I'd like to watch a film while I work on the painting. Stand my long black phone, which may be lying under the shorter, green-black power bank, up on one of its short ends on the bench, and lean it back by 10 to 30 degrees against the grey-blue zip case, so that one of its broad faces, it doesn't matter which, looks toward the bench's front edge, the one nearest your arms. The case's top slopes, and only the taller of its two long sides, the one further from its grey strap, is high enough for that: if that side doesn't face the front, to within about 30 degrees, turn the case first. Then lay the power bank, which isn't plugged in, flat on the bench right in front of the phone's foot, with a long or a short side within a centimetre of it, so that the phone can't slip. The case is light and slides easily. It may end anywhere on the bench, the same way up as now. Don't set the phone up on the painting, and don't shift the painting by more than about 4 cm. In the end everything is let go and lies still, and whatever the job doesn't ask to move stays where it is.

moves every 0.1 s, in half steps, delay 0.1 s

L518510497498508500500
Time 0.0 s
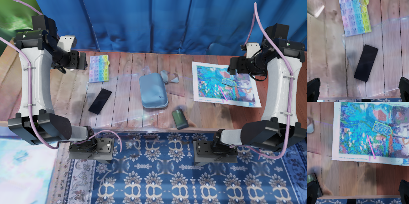C562 R595638362502589545600499497090 L418638368501589546600500498090

L534520494496516500500
L559532489494528498500
L571534486494534498500
L565524487498532498500
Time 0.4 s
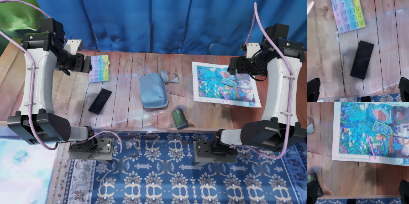C562 R595638362502589545600499497090 L424643367505591541599499489090

L567526489498534496500
L569530490498536496500
L569532490498536496500
L571534488498536494487
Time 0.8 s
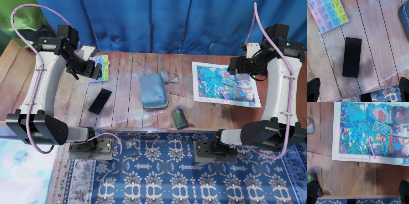C562 R595638362502589545600499497090 L434650364512593535596498472090

L571536490498536494487
L571538490498534494493
L573542490498536494484
L573546492498534492484
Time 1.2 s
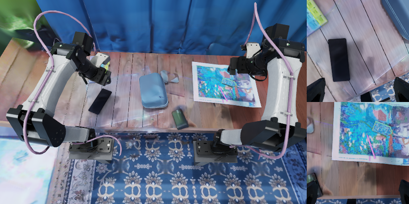C562 R595638362502589545600499497090 L445657362518594529589496455074

L573552492496536492492
L572558494494534492477
L570562494494534492477
L570562494494534492488
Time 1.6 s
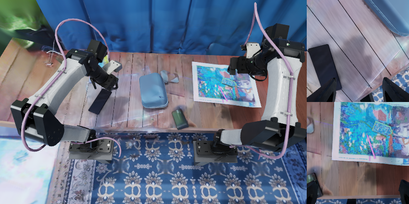C562 R595638362502589545600499497090 L455666360524595521580493441046

L554542497498526492500
L556542497498526492475
L558548495498528492475
L567562491494532494487
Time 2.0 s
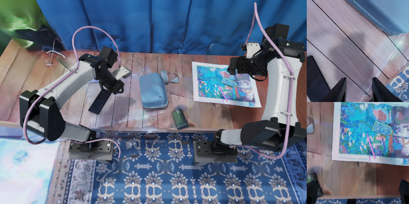C562 R595638362502589545600499497090 L463675359527595515571490431022

L552550493494526494500
L550550497496522492490
L548556496498522492490
L554570493496524492500
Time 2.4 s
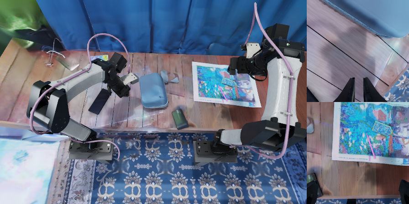C562 R595638362502589545600499497090 L470684358529595509562488423006

L542552492496518494500
L534544500500512492496
L528538503502508492500
L524546501500508494500
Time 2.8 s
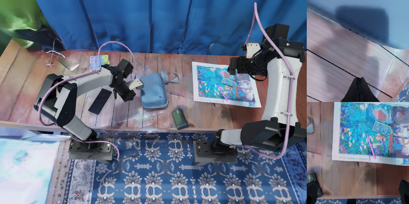C562 R595638362502589545600499497090 L475694357530595505557487419000

L522544497498506494500
L520532499500506494500
L518524499500504494500
L516520497500504494500
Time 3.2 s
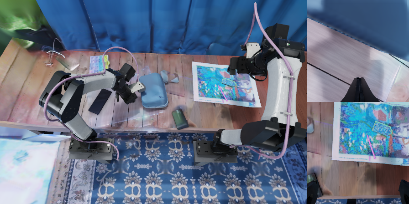C562 R595638362502589545600499497090 L477700357531595505555487418000

L514522495498504496500
L512522493496504496500
L512522495496504496500
L510522493
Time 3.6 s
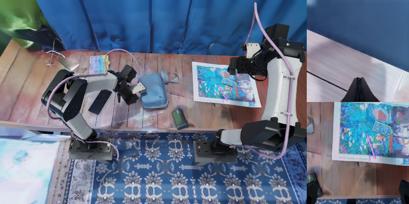C562 R595638362502589545600499497090 L478703358531595506554487417000

L509516490
L509510490
L509506490
L509506488494502498500
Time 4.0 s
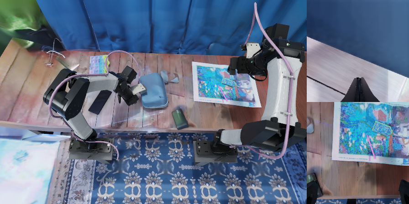C562 R595638362502589545600499497090 L478705358532595507554488417000

L507506488494502498500
L507506488494502498500
L505504490
L502502492
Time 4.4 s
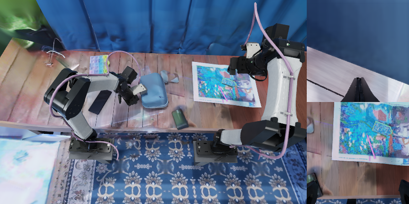C562 R595638362502589545600499497090 L479705358532594506553487417000

L500502494
hold
hold
hold
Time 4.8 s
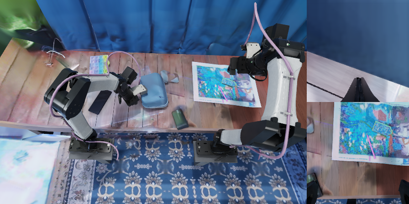C562 R595638362502589545600499497090 L479706357533594504553485416000

hold
L514500503500502502500
L530500504502504502500
L544498504504504500500
L553490513510502501500
L555484519514498499500
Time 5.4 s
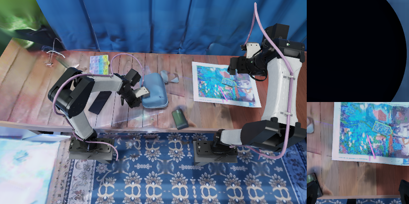C562 R595638362502589545600499497090 L483708354532595501550484415000

L555484519516494501500
L555486521518492501500
L557486525518490501500
L557486529518488501500
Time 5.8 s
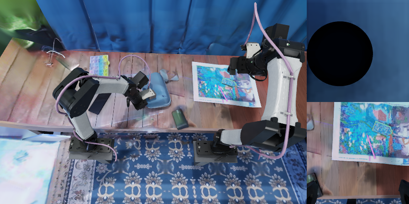C562 R595638362502589545600499497090 L491708352531595503549487414000

L558484531520486499500
L558484533520486499500
L560482533520486499500
L560482537518484501500
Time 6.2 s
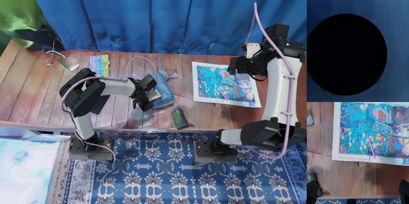C562 R595638362502589545600499497090 L499708352529595508551491414000

L560482539518484501500
L560482539518484501500
L554484537516484501500
L552486537516484503500
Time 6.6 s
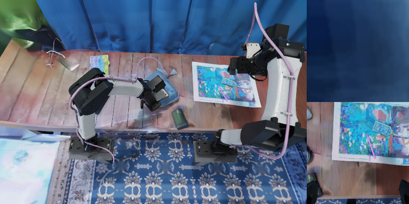C562 R595638362502589545600499497090 L508708353528595513554496416000

L550486537514482503500
L536486534512486503500
L530486532512486503500
L526486531512486503500
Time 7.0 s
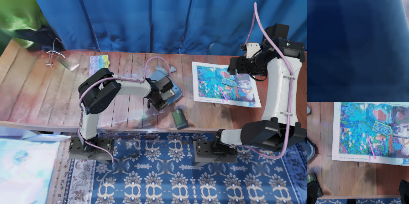C562 R595638362502589545600499497090 L515708356526595517558499419000

L528486532512488503500
L525486529512490503500
L521486527512490503500
L519486527510490503500
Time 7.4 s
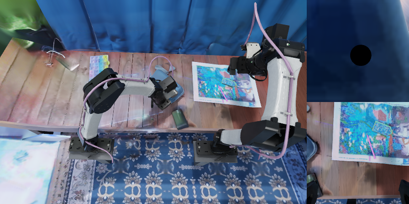C562 R595638362502589545600499497090 L518708357524595519561501421000

L521486527510490503500
L523486529510492501500
L523486529512492501500
L517488525510492501500
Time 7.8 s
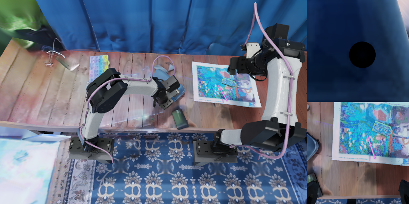C562 R595638362502589545600499497090 L521708358522595520563502422000

L511488523510494501500
L507486520510494501500
L507486520510496501500
L507486520510496501500
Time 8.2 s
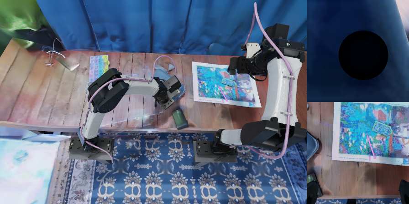C562 R595638362502589545600499497090 L522708359522595521563502423000

L507486520508496500500
L507488518508496500500
L503492514506496500500
L500498508
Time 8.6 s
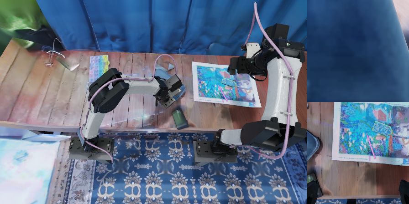C562 R595638362502589545600499497090 L523706360522595524564505424000

hold
hold
hold
hold
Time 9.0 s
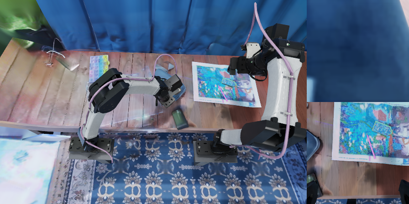C562 R595638362502589545600499497090 L522706361521594525565506424000

hold
L512500507500498500500
L523500511502494502500
L533500518502492502500
L535500520504490504500
L531500520502488506500
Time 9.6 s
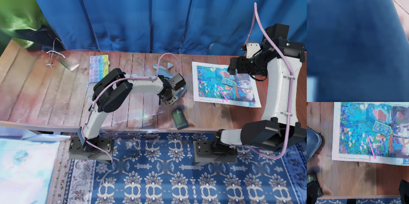C562 R595638362502589545600499497090 L527706364520594527567507426000

L527502521502488508500
L525502523501488510500
L521504523501488510500
L507506514499490510500
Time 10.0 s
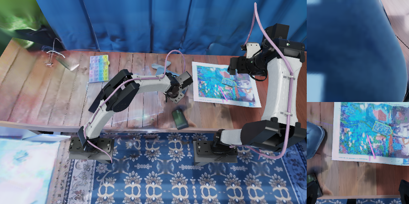C562 R595638362502589545600499497090 L535706368518594530571509430000

L501506512499490510500
L499506510499492510500
L503506514500492508500
L499506510500494508500
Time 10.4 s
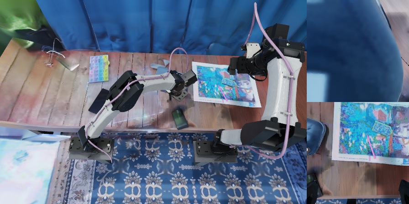C562 R595638362502589545600499497090 L538706371514594531574511433000

L496506508500494508500
L496506508500494508500
L499506510500494508500
L501506510500494508500
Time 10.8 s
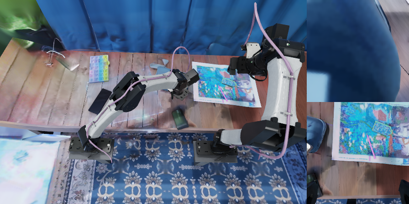C562 R595638362502589545600499497090 L540706373512594532575512435000

L499508510500494508500
L492508504500496508500
L488508499500498506500
L486508497500498506500
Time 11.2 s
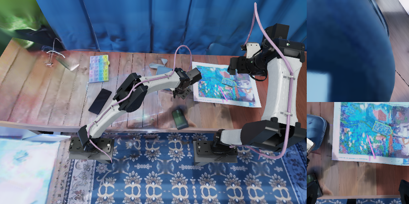C562 R595638362502589545600499497090 L542706375511594533576513437000

L486508497
L486508497
L486506497
L488506497
L488506495
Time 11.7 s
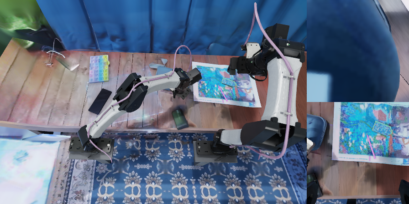C562 R595638362502589545600499497090 L541706375510594533577514437000

L492506496
L494504496
hold
hold
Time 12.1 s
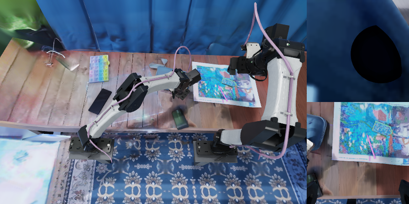C562 R595638362502589545600499497090 L540707375508594533577515438000

L502496500
L502496500
L502496500
L502496500
L502496500
L502496500
L502496500
L502496500
L497484486500502500500
L492472470
L490430461500504500500
L496380462502506496500
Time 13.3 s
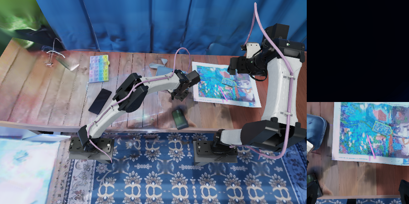C562 R595638362502589545600499497090 L538708372505595531576516437000

L475374473502502494514
L451388483500498494509
L431416486496494496506
L416456490492492500507
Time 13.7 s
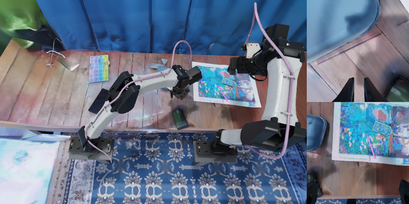C562 R595638362502589545600499497090 L534692367508595532575515436010

L410484497490490499509
L408496501490490499505
L440490503494494496500
L448482505494496492510
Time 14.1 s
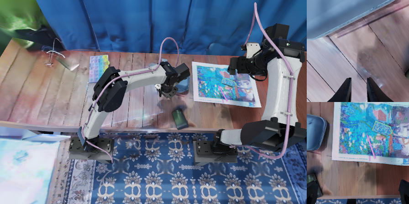C562 R595638362502589545600499497090 L518691365501596527578516440017

L446482503497496490510
L428486500494496492506
L442486505494498492500
L446486505496498492511
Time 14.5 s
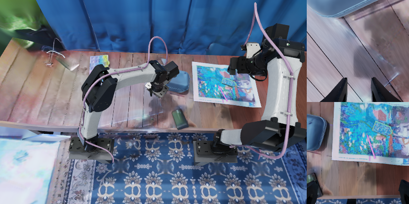C562 R595638362502589545600499497090 L506690365500597523581513443026

L442490503494498492510
L426494498492498494505
L442490501494498494500
L444488503496500494511
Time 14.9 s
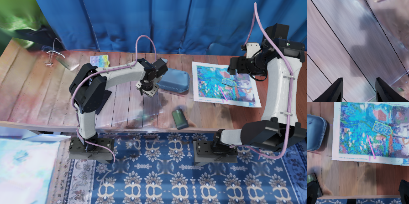C562 R595638362502589545600499497090 L494690366500598519584511447036

L440492501494500494511
L424494498492498494506
L438492501494498494500
L442492499496500494510
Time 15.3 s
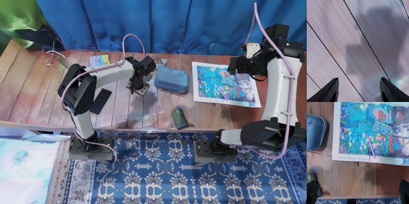C562 R595638362502589545600499497090 L482690366499599516586509451046

L440494497494502496510
L424498494492500496506
L438496499494500496500
L438496497494502496510
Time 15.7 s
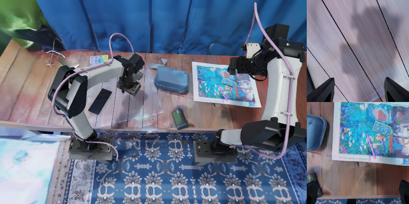C562 R595638362502589545600499497090 L470690366499599514589507454056

L436498495492502496510
L422500492490500495506
L436498493492500498500
L438498489492502498510
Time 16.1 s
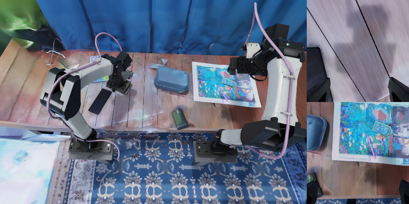C562 R595638362502589545600499497090 L458690367498599511591506458066

L437498489490504495510
L423500488490502495506
L434498491492502498500
L443498487492504498510
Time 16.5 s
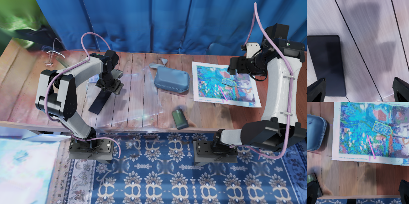C562 R595638362502589545600499497090 L446691367498600507592505462076

L449498487492506496509
L451500487492504496505
L453498488492502496500
L467498488492504496500
